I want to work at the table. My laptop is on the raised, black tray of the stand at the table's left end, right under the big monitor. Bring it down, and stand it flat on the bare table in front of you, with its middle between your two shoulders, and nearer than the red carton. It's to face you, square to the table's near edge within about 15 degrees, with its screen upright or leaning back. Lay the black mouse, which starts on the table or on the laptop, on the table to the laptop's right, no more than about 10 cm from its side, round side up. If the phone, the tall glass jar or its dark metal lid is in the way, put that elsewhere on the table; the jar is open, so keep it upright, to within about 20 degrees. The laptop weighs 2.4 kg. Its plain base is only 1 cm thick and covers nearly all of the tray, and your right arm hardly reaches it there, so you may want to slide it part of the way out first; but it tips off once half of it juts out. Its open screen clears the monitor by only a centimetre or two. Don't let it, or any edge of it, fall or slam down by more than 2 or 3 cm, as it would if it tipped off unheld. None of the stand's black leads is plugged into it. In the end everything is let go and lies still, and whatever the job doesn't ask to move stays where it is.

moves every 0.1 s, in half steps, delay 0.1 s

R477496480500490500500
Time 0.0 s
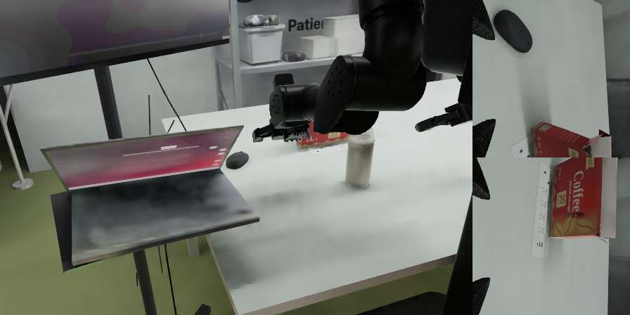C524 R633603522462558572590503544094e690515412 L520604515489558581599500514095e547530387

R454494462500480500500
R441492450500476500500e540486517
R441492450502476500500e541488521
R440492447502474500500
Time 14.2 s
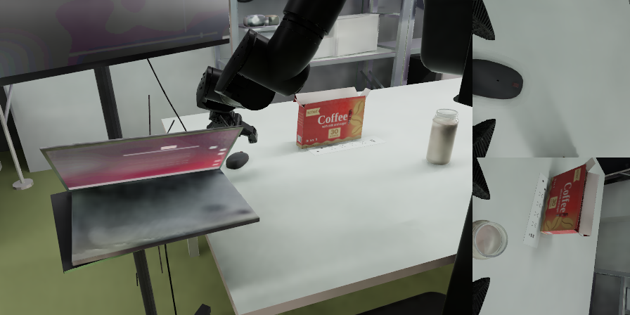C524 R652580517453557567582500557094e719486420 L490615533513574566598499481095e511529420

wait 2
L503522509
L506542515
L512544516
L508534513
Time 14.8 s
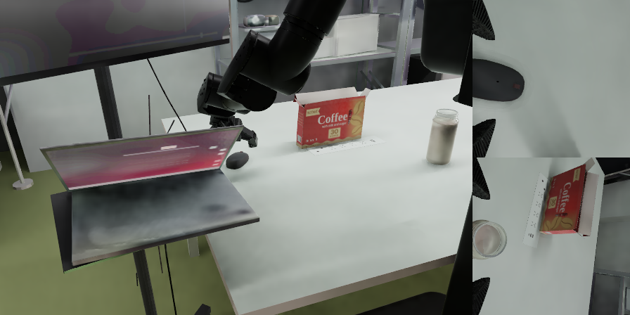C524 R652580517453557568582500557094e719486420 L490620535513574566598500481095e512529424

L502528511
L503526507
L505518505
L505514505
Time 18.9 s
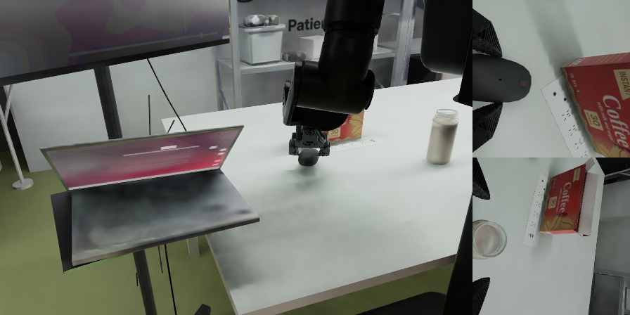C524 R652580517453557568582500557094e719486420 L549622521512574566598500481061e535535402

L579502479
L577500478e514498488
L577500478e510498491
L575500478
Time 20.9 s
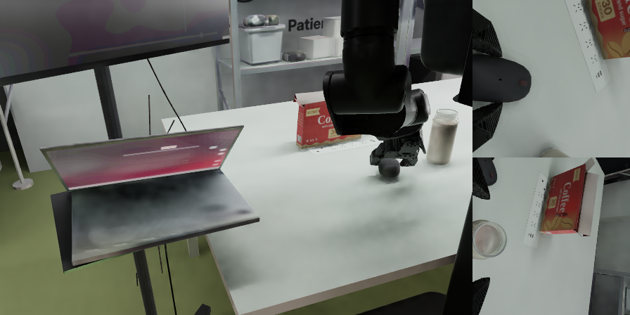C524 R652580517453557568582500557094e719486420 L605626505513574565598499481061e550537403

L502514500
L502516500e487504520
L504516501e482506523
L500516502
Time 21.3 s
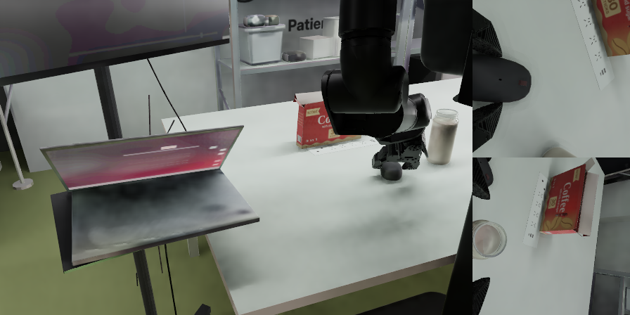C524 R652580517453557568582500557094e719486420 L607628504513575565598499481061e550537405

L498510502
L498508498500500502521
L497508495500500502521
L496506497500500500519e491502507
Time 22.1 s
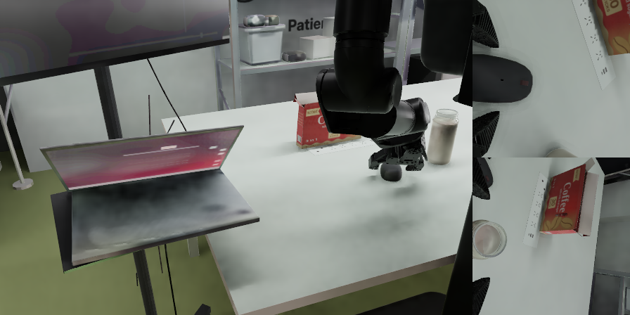C524 R652580517453557568582500557094e719486420 L607630504513574566598500481081e548538408

hold
hold
hold
hold
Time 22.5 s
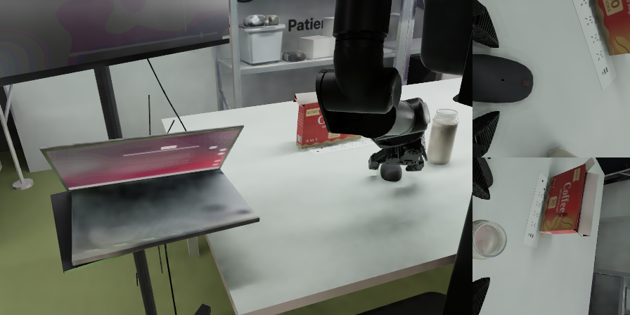C524 R652580517453557568582500557094e719486420 L607630504513574566598500481081e547538407

hold
L496470497
L493440495
L496438497502498498500
L476446498504490499500
L457450493504486501500e468490472
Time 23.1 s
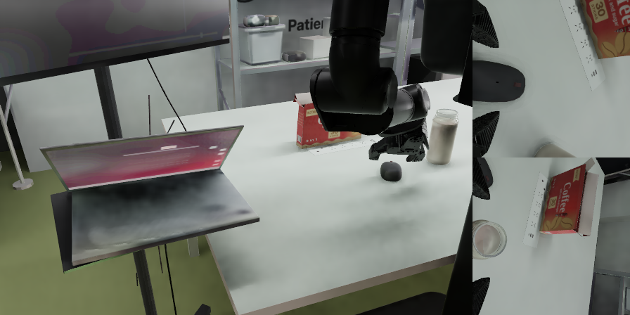C524 R652580518453557568582500557094e719486420 L605621504512574567598500482081e544537404

L463464494504490501500e468492483
L456476495506490501500
L442480492508482499500
L428482492508478501500
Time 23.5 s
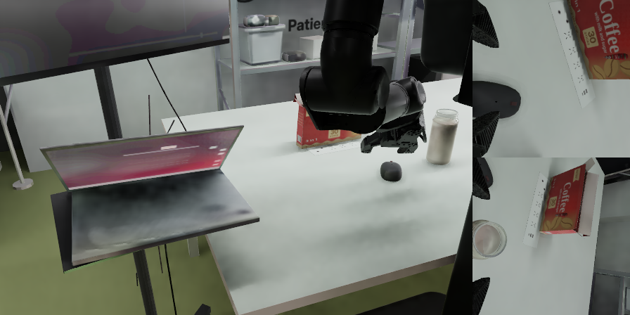C524 R652580518453557568582500557094e719486420 L596614503505571570600501491081e539535399

L427484490508480501500
L426484492508480501500
L422488491508480501500
L452490494506486501500
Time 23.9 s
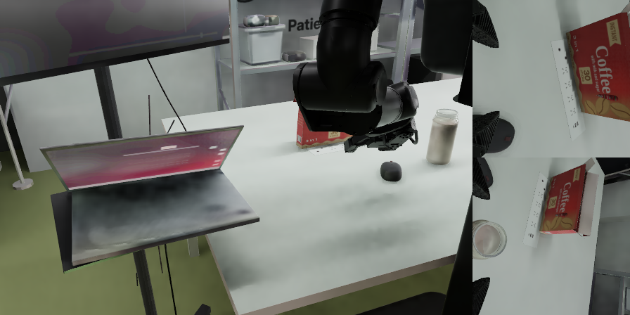C524 R652580518453557568582500557094e719486420 L581611501494567574600502506081e536532393

L448492493506486503495
L438486494508482501495
L422486491508478501500
L450492494504486501500
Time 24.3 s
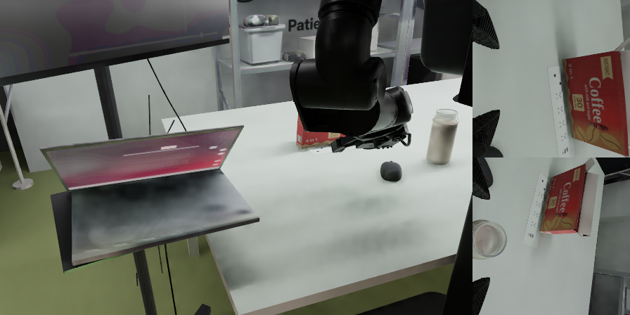C524 R652580518453557568582500557094e719486420 L570609500485563576598502518078e534529389

L450492494504486501500
L438486496508482501500
L424486492510480502500
L449492492506486501500
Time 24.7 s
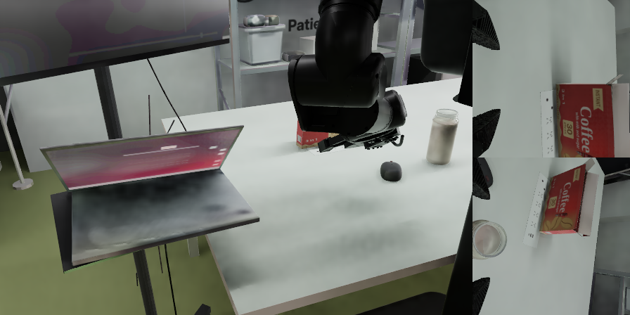C524 R652580518453557568582500557094e719486420 L558606499475559577596502529077e533527385

L447494491504486503494e507492483
L436488493506482501494
L424486492508478501495
L450492494506486501500
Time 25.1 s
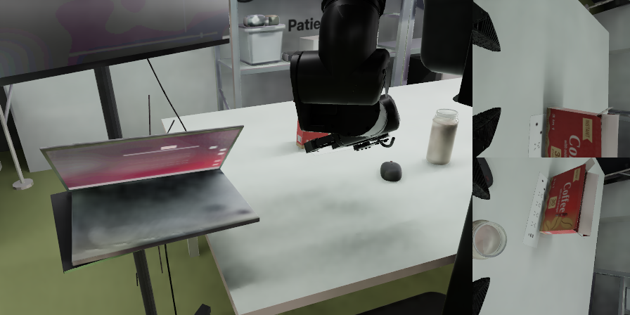C524 R652580518453557568582500557094e719486420 L546604498466555576592501540072e533526382

R473492502502494502493 L451494490506486501500
R445486503505490505493 L437488488508480501500
R428482504507488507494 L425486486508478503500
R426482506507488507490 L437482477508476501494
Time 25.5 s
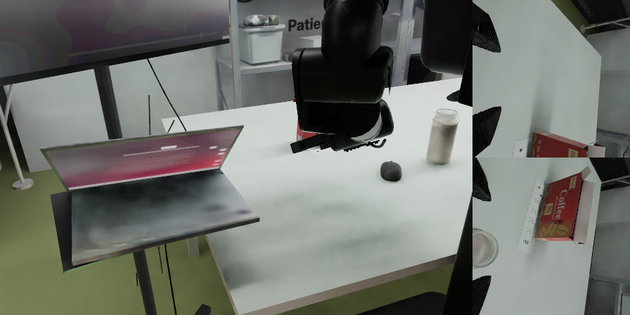C524 R646578518449555567580500560090e719488421 L535602496456551574586499551071e533524380

R426480508509488508492 L443480466510474502494
R430482509509488508494 L454482462508478501495
R430482507507488507490 L463480453508478501495
R426482506507488507492 L468474446510474502500e537484472
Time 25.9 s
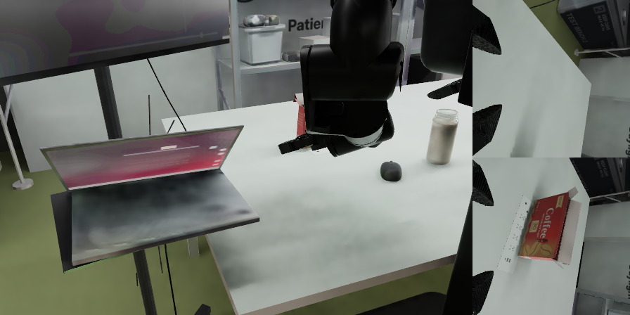C524 R632575519442549565575500567081e718494424 L524597490444545569577497564066e536523377

R428480506507488509494 L477478443508476501500e539486474
R428480506509488510490 L476478439508476501500
R428482508509488508492 L474474439510474502500
R430484507507488507493 L478476440508476501500
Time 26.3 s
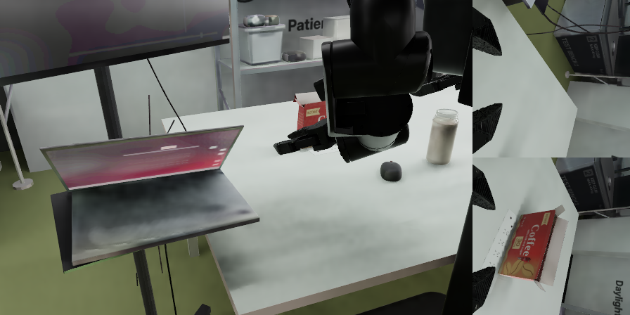C524 R618572520434543562568500573072e716501428 L518591479432539562565492576064e542520373

R430482507507488507490 L478476440508476501500
R428484506507488507492 L476472439510474502500e508488487
R430484507507490509494 L477476441510476502500e502490490
R461490506505494505500 L481474444510478502500
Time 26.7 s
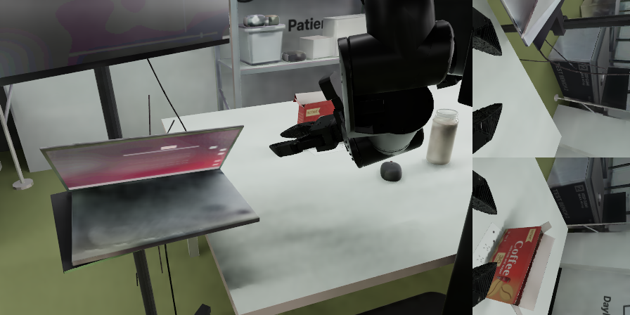C524 R604569521427536558562500578063e712508432 L513586467421534551550487586064e546517369

R487496504 L478472438510476502500
L477476443508476501500
L475476441508476501500e508490491
L476470439510474502500e510488489
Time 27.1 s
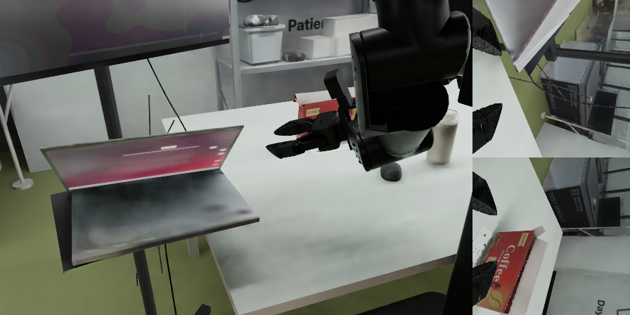C524 R601567521426534557561499579062e710511433 L509580456413530539535481592064e549515367

L479472446510478502500
L479472444510476502500
L475470441510476502500
L478472448510478502500
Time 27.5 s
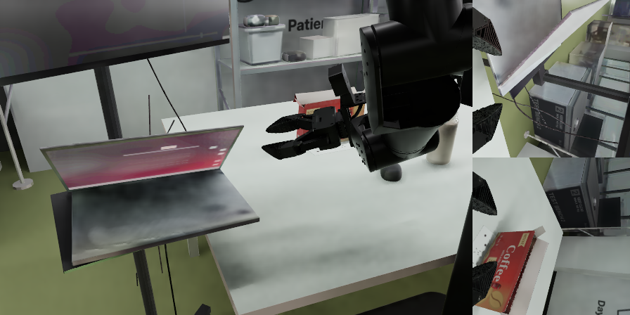C524 R601568521425534557561499580062e710511433 L504575445407527526520475595064e552513365

L485482467506486501500
L488486474504488501500
L488486472504488501500
L488486472504488501500
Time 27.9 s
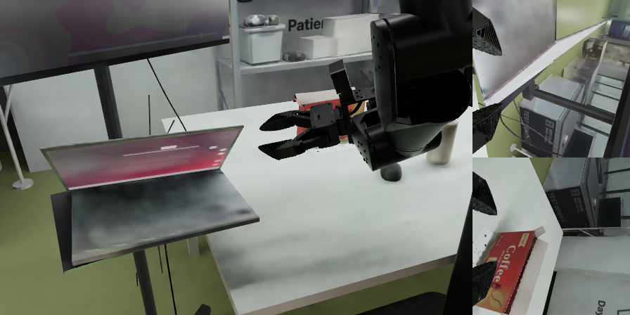C524 R601568521425535557561499580062e710511433 L501571438405526518510471595064e554511364

L489486478504490503500
L493488483504492503500e521494497
L494490485504492501500e519494497
L493492483502492500500
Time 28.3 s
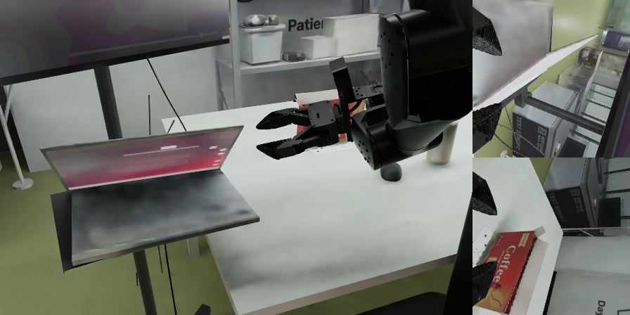C524 R601568521425535557561499580062e710511433 L500569434404524513505469595064e557510363

L492492485502494500500
L494492485502494500500
L496494487502494500500
L497494493
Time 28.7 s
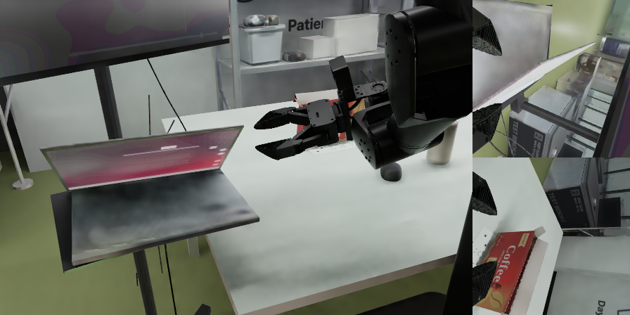C524 R601568521425534557561499580062e710511433 L499568431403524509501467595064e558510363

L498496498
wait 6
L470490495507500507495
L443480489512498512495
L449482492508498511500
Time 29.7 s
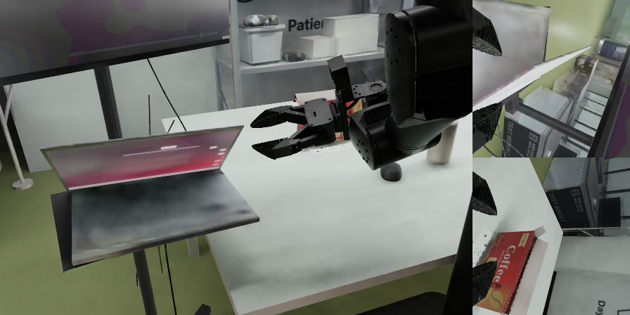C524 R601568521425534557561499580062e710511433 L495566429403521508500464593062e557510363

L453482492505500507495
L445480489505500505500
L439474486503502505494e468484487
L445474487502502502495e474478484
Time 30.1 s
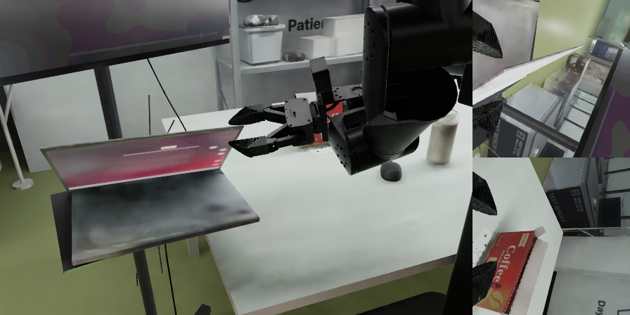C524 R601568521425534557561499580062e710511433 L485563427402517508501460592057e550509362

L459474491498500502494
L465472502496500501500
L477474514492498499500
L486474524490498498500
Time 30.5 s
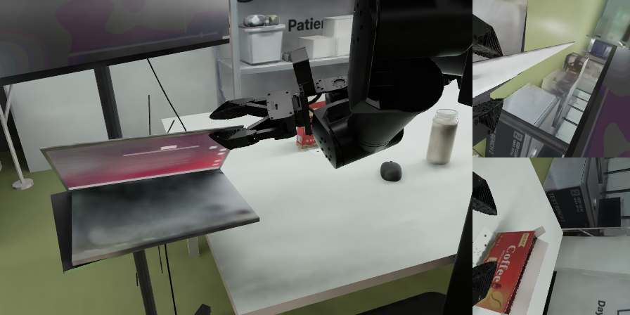C524 R601568521425534557561499580062e710511433 L477559426402517507500463593052e546506360

L488466537492500499500
L487460544492502501500e514500500
L486460548490502500495e520506503
L487462544490500498495
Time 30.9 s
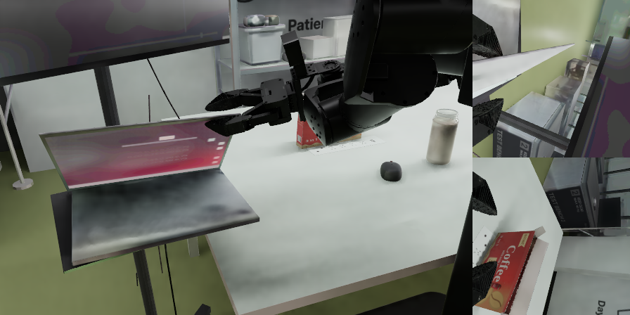C524 R601568521425534557561499580062e710511433 L475554431402520503497472596052e546505359

L489472533496500501495
L492480521e503506505
L496488512
L496490510
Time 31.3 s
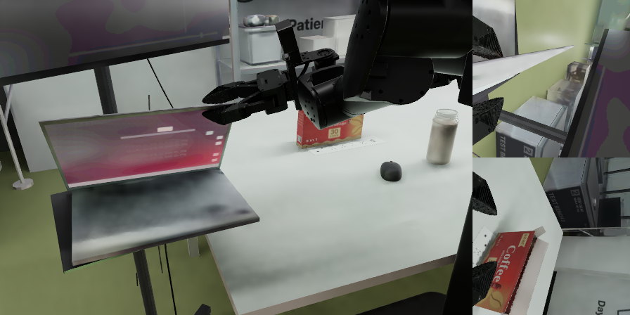C524 R601568521425534557561499580062e710511433 L474552434402522501496476597049e548506360

L496490510
L496490510
L497490508
L497494506
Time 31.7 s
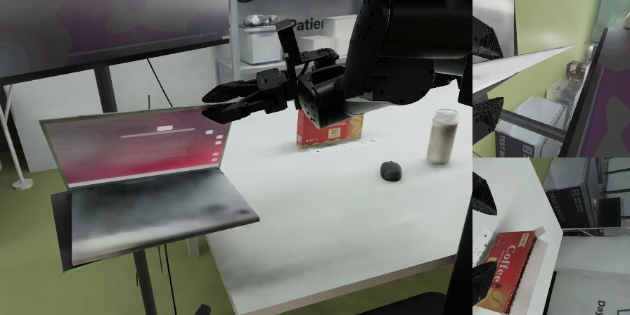C524 R601568521425534557561499580062e710511433 L474551435402521502496476597049e548506360

L499496504
hold
hold
hold
L490488523492498497500
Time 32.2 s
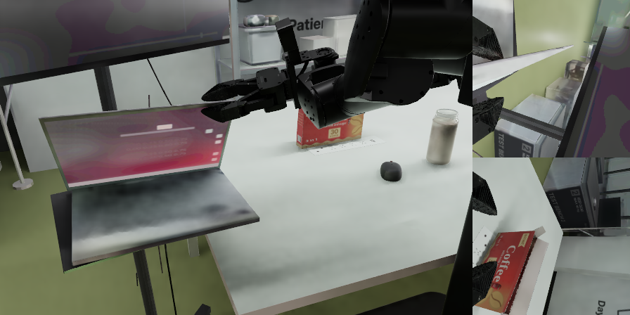C524 R601568521425534557561499580062e710511433 L473551435402520502497475597048e548507360

L482478546483496495500
L477470565481498495493e500546535
L477476565481498495493e511556546
L482490562483494493492
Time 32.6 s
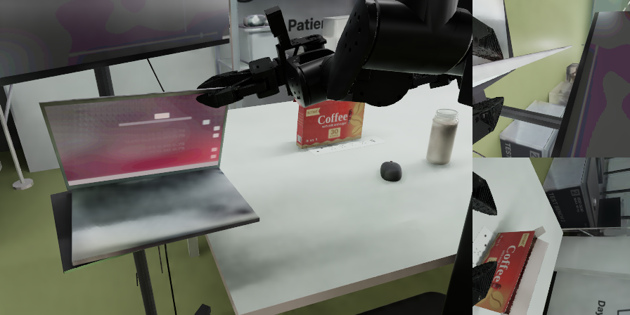C524 R601568521425534557561499580062e710511433 L470547444403523498495488599047e546512365

L483500564483494493494
L486512571483496493493e505570582
L488524571481496493494e518568590
L493538566480494489493
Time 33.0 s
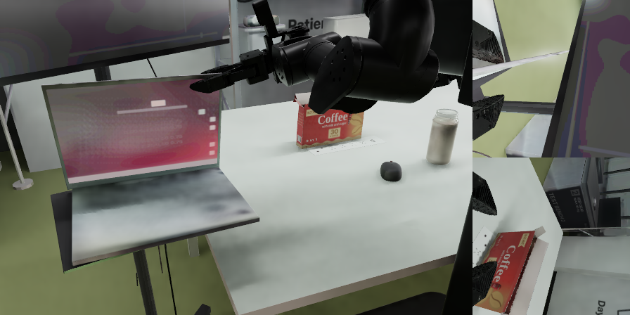C524 R601568521425534557561499580062e710511433 L466545456403524490491502600041e545525378

L493542566480496489494
L495548566479498490493e511544593
L499554565478498488494
L503562557478496486493
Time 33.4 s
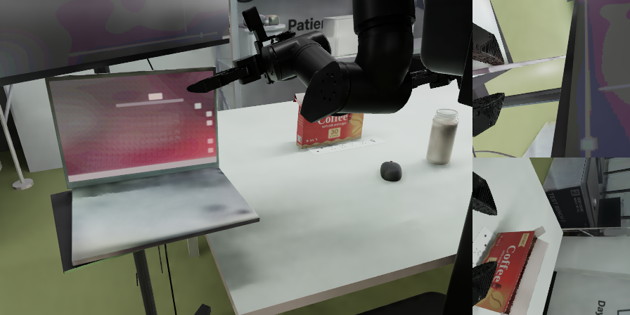C524 R601568521425534557561499580062e710511433 L463551468405525483487518598036e546534396

L502562551480496489494
L508570528486496489495
L513574510489496492500
L518580491493494493500
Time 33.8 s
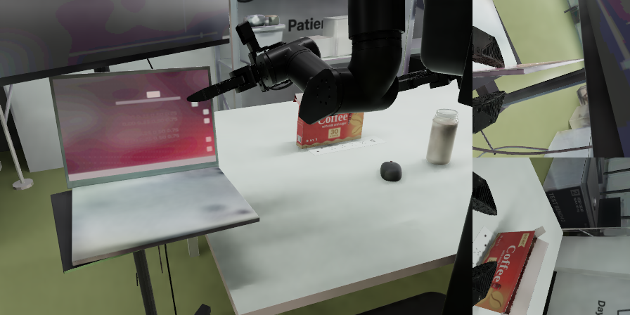C524 R601568521425534557561499580062e710511433 L461560474407526476483529594032e547538409

L521584481497494493500
L522582475499494494500
L521580473499492496500
L517554483499496496500
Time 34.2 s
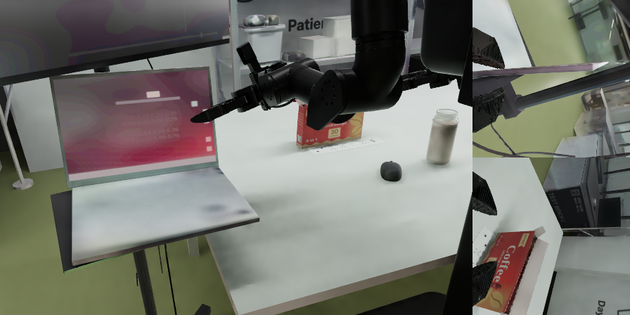C524 R601568521425534557561499580062e710511433 L463573471408527471479528594030e549538410

L517550485499496496500
L515550482501494496500
L517554481499494494500
L512534488499496496500
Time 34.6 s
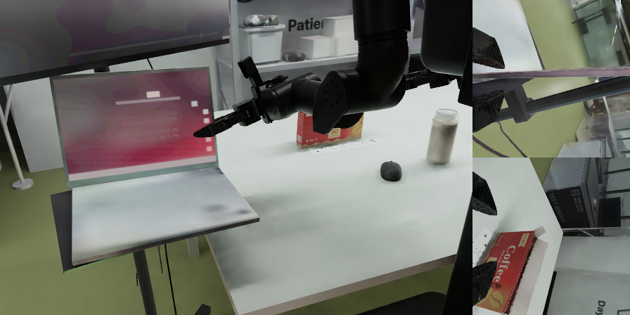C524 R601568521425534557561499580062e710511433 L464580468409528469476527593030e551538411

L512532490499496496500e490500500
L512532488e488500502
L512530490498498498500
L514530490
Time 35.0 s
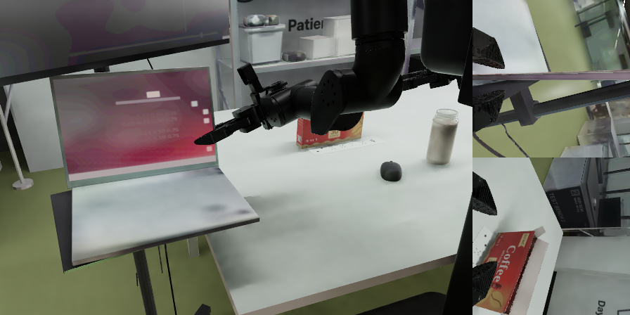C524 R601568521425534557561499580062e710511433 L464584467410528467474526593030e550539411

L513530492499496496500
L513528492499496496500
L514526490e493500503
L512524490e492500499
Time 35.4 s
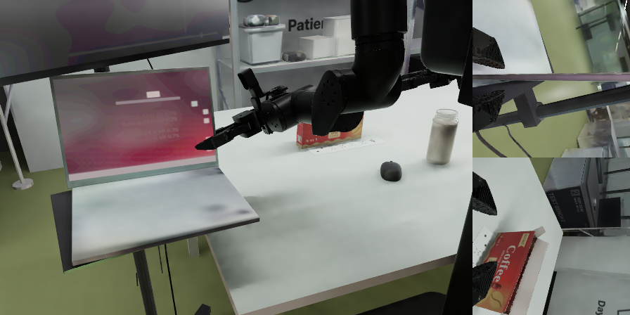C524 R601568521425534557561499580062e710511433 L465587466410528466472525593030e550539412

L511518494497500495470
L511516496497498495470
L511514496499498496477
L510514502499500496494
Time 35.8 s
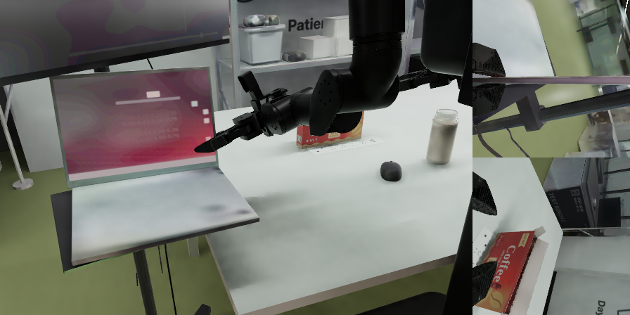C524 R601568521425534557561499580062e710511433 L465588464411528464471526592006e549539412

L510514502499502496495
L510514502499502496495
L510514502
L508514501
L508514501
L508514501
L508514501
L508514501
L508514501
L508514501
L508514501
L508514501
L508514501
L508514501
L508514501
L510500502
L510488502
L514484498
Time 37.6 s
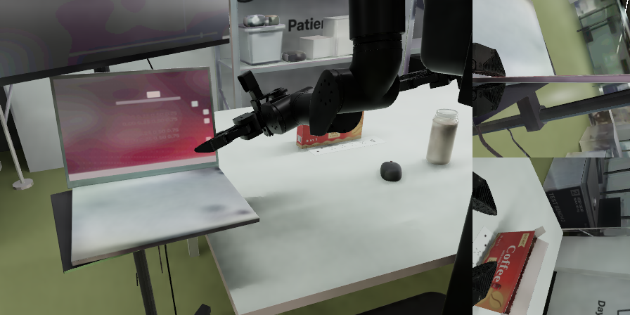C524 R601568521425534557561499580062e710511433 L465588464411529464471527592006e549539412

L516484499502502500494
L525486494502506502495
L534490491500508502495
L545492485500510500495
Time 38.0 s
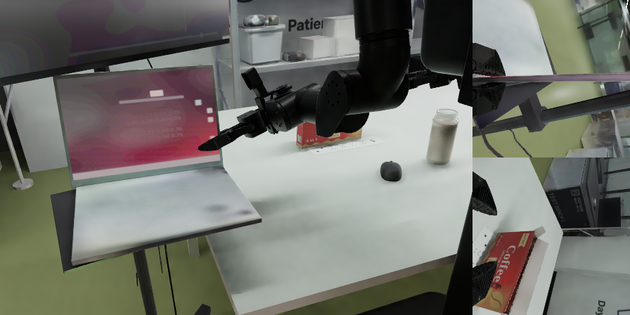C524 R601568521425534557561499580062e710511433 L468587463410529466474527593005e552538407

L554492483502510500495
L562494478502512500495
L569494473500512500495
L572494469500512500495
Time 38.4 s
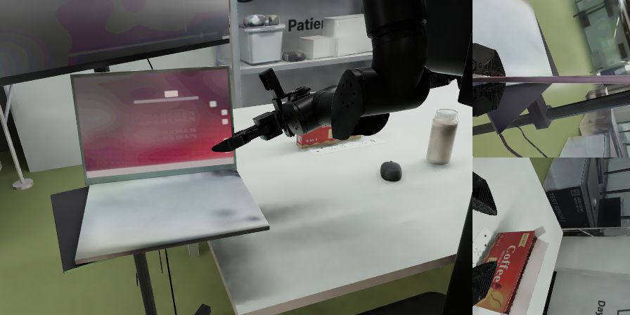C524 R601568521425534557561499580062e710511433 L478586459408529474482527595005e556535398

L572494467502512500495e516474442
L570494467502512502495e511472445
L564494470500512502495
L544492479500506502495
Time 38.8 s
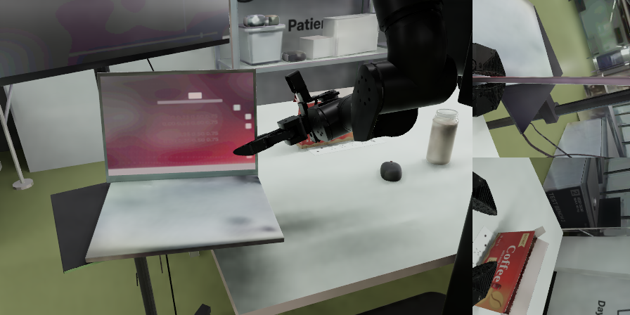C524 R601568521425534557561499580062e710511433 L491586454406530484492527596005e559530388

L534492481500504502495
L531492483502504502495
L531494483
L522494487502502500495
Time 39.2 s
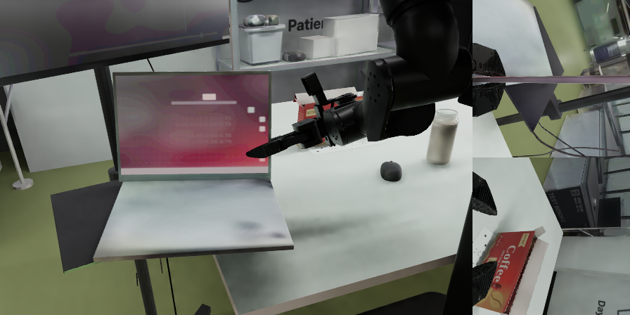C524 R601568521425534557561499580062e710511433 L498587451405529489497527596005e561527383

L520496489
L518496489500500500495
L518498489500500502495
L518500489500500500495
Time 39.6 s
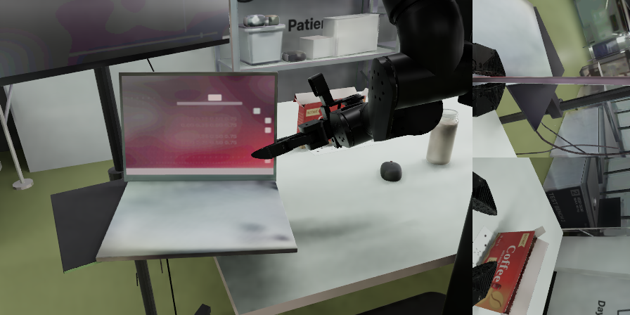C524 R601568521425534557561499580062e710511433 L500587450405529491499527596005e561526381

L516506490
L514512490500500500495
L513512492500500500525
L513512492498498498525
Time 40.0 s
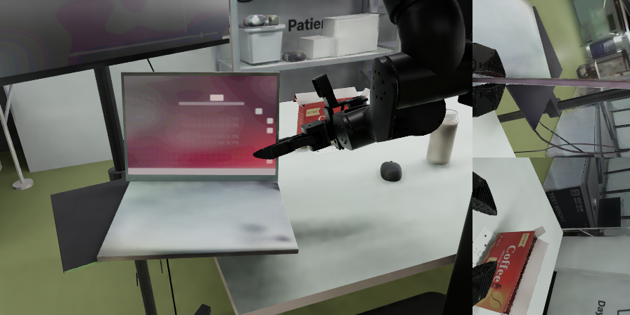C524 R601568521425534557561499580062e710511433 L501586449404528493500525597007e562526381

L511510492497498495522
L508506491496498497510
L508504491
L508506491
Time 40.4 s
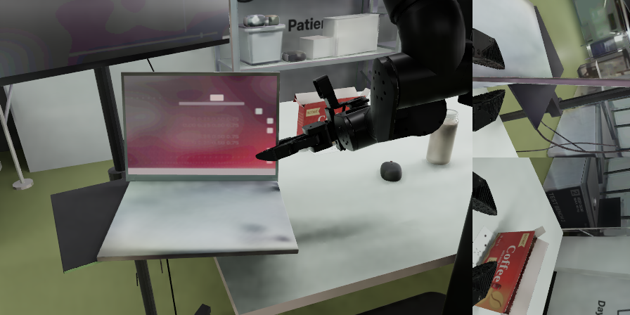C524 R601568521425534557561499580062e710511433 L502587449404528492500525597029e562526381

L505506495
L503504496
hold
hold
